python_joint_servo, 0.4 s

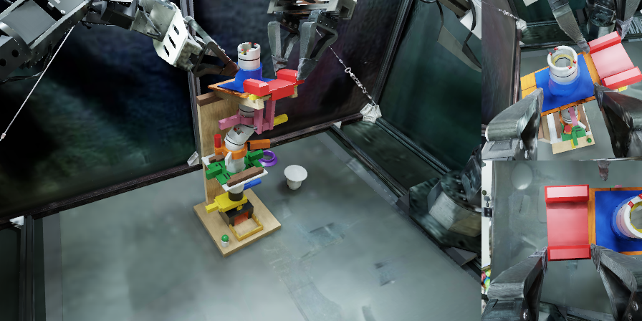R joints -40 10 -37 34 104 -29, 169 -81 393, -32 45 -83, 95 11 -30, 45. L joints 40 4 -16 -43 59 50, 230 2 400, -5 -86 -50, -100 6 0, 57. Camera -225 189 633, 67 -32 -67, -42 -91 1
right.servo_j([-0.704, 0.177, -0.649, 0.595, 1.813, -0.509])
right.gripper.move(0.045)
left.servo_j([0.702, 0.064, -0.281, -0.747, 1.022, 0.870])
left.gripper.move(0.057)

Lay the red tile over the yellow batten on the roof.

right.servo_j([-0.710, 0.182, -0.650, 0.596, 1.808, -0.513])
right.gripper.move(0.000)
left.gripper.move(0.058)
